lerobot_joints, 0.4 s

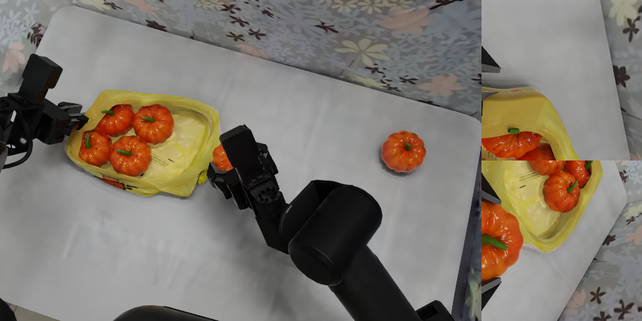R joints -14 -17 48 -121 -40 66 -28, 347 88 111, 51 49 -71, 70 -71 2, 76. L joints 22 41 17 -114 20 56 -27, 357 427 54, 51 -17 -84, -31 -95 0, 22. Camera 157 16 850, 25 8 -97, 29 -96 0
{"right_j1.pos": -14.4, "right_j2.pos": -16.9, "right_j3.pos": 48.4, "right_j4.pos": -121.1, "right_j5.pos": -40.4, "right_j6.pos": 66.5, "right_j7.pos": -27.9, "right_grip.pos": 72, "left_j1.pos": 22.2, "left_j2.pos": 40.6, "left_j3.pos": 17.3, "left_j4.pos": -113.9, "left_j5.pos": 19.9, "left_j6.pos": 56.2, "left_j7.pos": -27.2, "left_grip.pos": 21}

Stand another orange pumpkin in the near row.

{"right_j1.pos": 8.5, "right_j2.pos": -14.4, "right_j3.pos": 39.9, "right_j4.pos": -131.7, "right_j5.pos": -39.7, "right_j6.pos": 58.7, "right_j7.pos": -51.9, "right_grip.pos": 47, "left_j1.pos": 23.0, "left_j2.pos": 43.7, "left_j3.pos": 20.3, "left_j4.pos": -123.4, "left_j5.pos": 22.7, "left_j6.pos": 62.1, "left_j7.pos": -30.2, "left_grip.pos": 64}
